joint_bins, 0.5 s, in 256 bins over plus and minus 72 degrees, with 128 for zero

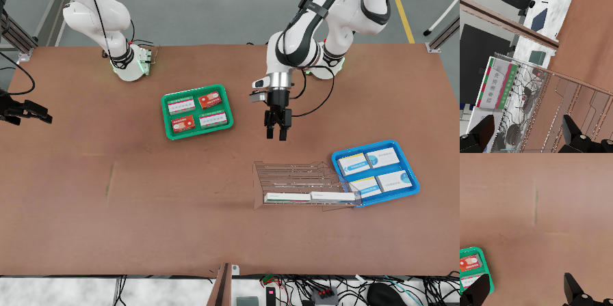R joints 1 0 -5 -92 1 88 -6, 533 -553 452, -8 1 -100, 4 -100 -1, 89. L joints -30 -2 -11 -134 105 144 -59, 531 181 302, 89 -3 -45, -44 -33 -83, 83. Camera 848 28 1052, -34 -1 -94, 0 100 -1

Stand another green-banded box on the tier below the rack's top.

128 128 128 128 128 128 128 255 119 144 116 145 48 120 186 236
